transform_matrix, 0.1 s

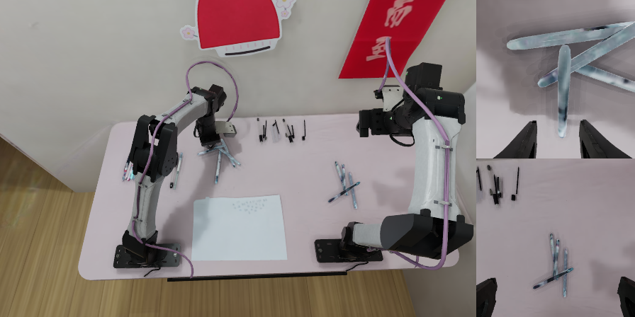R 275 -359 300, 44 -1 -90, -2 -100 0, 90. L 392 126 52, -2 2 -100, -97 -25 1, 31. Camera -160 25 934, 48 0 -88, -2 -100 -1
right matrix: 0.900 -0.020 0.435 0.275 -0.017 -1.000 -0.010 -0.359 0.435 0.001 -0.900 0.300; gripper: 0.090
left matrix: 0.254 -0.967 -0.018 0.392 -0.967 -0.254 0.019 0.126 -0.023 0.012 -1.000 0.052; gripper: 0.031

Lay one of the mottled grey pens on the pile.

left matrix: 0.249 -0.969 -0.010 0.388 -0.969 -0.249 0.009 0.129 -0.012 0.007 -1.000 0.047; gripper: 0.030
